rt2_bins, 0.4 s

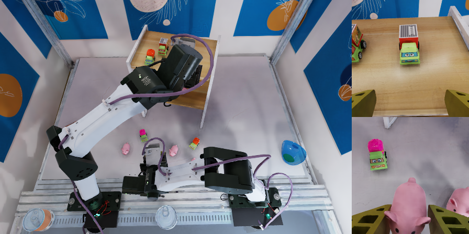R 165 75 64, 85 3 -52, 6 -100 4, 32. L 345 -39 383, 85 -22 -48, -26 -96 -2, 63. Camera -110 -11 850, 50 0 -87, -2 -100 -1

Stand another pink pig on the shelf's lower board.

0 133 116 150 130 132 122 182 103 160 112 128 135 127 79
